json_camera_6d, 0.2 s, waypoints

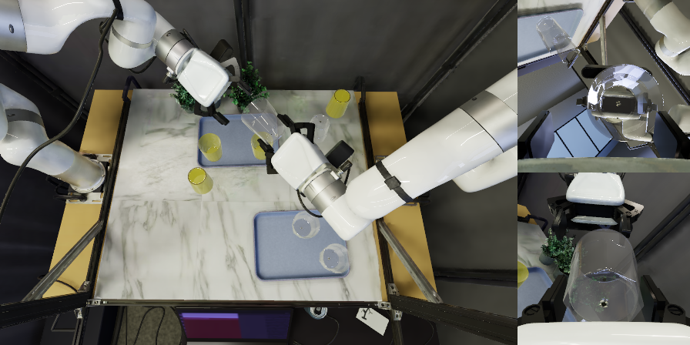R 32 -104 624, -56 -73 38, 59 -68 -44, 70. L -48 -156 642, 75 66 11, 64 -66 -38, 88. Camera 872, 0 -33 -94
{"right": {"position": [0.032, -0.104, 0.624], "rotation": [-0.582, 0.019, -0.813, 0.589, -0.680, -0.437], "gripper": 0.070}, "left": {"position": [-0.048, -0.156, 0.642], "rotation": [0.178, -0.358, 0.917, 0.642, -0.664, -0.384], "gripper": 0.088}}

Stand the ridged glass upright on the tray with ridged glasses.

{"right": {"position": [0.032, -0.104, 0.624], "rotation": [-0.582, 0.019, -0.813, 0.589, -0.680, -0.437], "gripper": 0.046}, "left": {"position": [-0.025, -0.166, 0.641], "rotation": [0.182, -0.391, 0.902, 0.602, -0.681, -0.416], "gripper": 0.088}}
